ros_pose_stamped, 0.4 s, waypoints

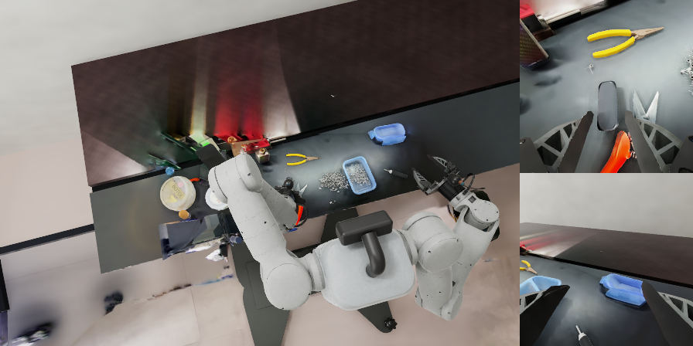R 255 -413 162, 90 34 -26, 35 -94 -2, 82. L 311 77 51, 48 -26 -84, -47 -88 0, 40. Camera 47 249 1413, 25 -6 -97, -25 -97 0
right_pose: {position: {x: 0.2547, y: -0.4127, z: 0.1616}, orientation: {x: -0.783, y: -0.135, z: -0.597, w: 0.113}}
right_gripper: {position: 0.0822}
left_pose: {position: {x: 0.3107, y: 0.0769, z: 0.0515}, orientation: {x: 0.929, y: -0.234, z: 0.277, w: 0.071}}
left_gripper: {position: 0.0399}

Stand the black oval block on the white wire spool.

left_pose: {position: {x: 0.3249, y: 0.0668, z: 0.0261}, orientation: {x: 0.929, y: -0.236, z: 0.276, w: 0.072}}
left_gripper: {position: 0.0404}
